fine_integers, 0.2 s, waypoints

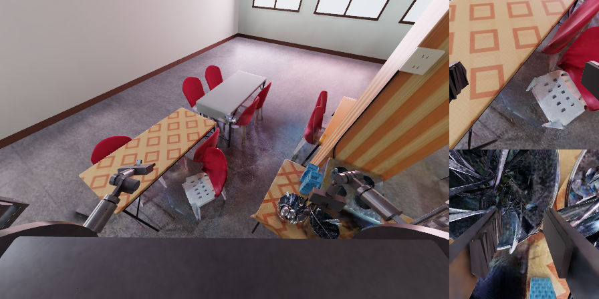R 380 -585 211, -23 2 -97, 41 91 -8, 34. L 640 535 337, 74 0 -67, 3 -100 3, 96. Base. Camera 60 -1 1200, 64 1 -77, 1 -100 0
38049,-58456,21146,-6181,-28490,466,3362,63989,53534,33651,28548,597,12724,9600,0,0,0

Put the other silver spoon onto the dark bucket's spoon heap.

37678,-58568,20109,-6178,-28510,465,2321,63976,53543,33652,28551,599,12723,9600,0,0,0
